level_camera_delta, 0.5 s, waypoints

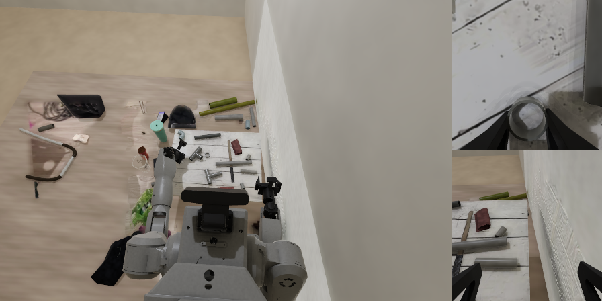R 235 1235 460, 5 36 93, 100 2 -7, 89. L -287 1423 683, 23 91 34, 83 -1 -55, 32. Camera 1440, 1 89 46, 100 -1 0

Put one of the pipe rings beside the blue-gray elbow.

L480450550501500500468
